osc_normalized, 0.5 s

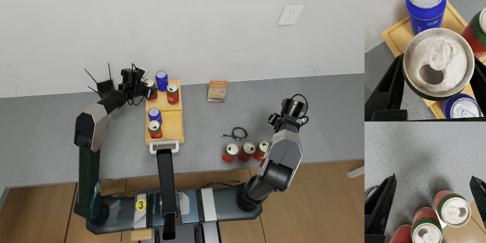R 265 -510 203, 47 -44 -77, -68 -74 1, 81. L 523 74 210, 67 -44 -59, -55 -83 0, 65. Camera -142 -49 978, 51 -2 -86, -8 -100 -2

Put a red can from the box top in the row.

[0.000, 0.000, 0.000, 0.000, 0.000, 0.000, -0.83, -0.660, -0.418, 0.111, 0.017, 0.042, -0.509, 0.47]
